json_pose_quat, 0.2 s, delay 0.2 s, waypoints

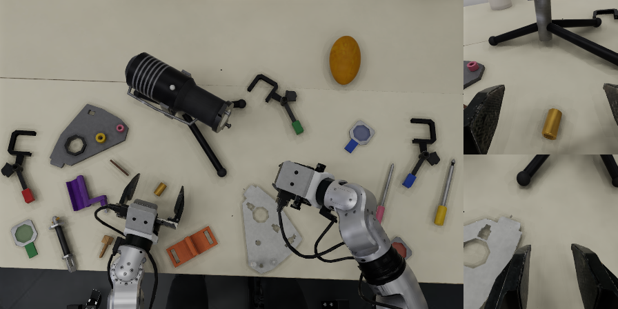R 302 -76 65, 36 62 -69, 93 -33 19, 31. L 281 157 49, 95 -21 -24, -24 -97 -9, 82. Camera 144 13 840, 25 1 -97, 3 -100 0
{"right": {"position": [0.302, -0.076, 0.065], "rotation": [0.147, -0.728, -0.562, -0.364], "gripper": 0.031}, "left": {"position": [0.281, 0.157, 0.049], "rotation": [0.039, 0.777, -0.124, 0.616], "gripper": 0.082}}

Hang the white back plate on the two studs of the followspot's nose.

{"right": {"position": [0.262, -0.064, 0.065], "rotation": [0.134, -0.672, -0.682, -0.256], "gripper": 0.030}}
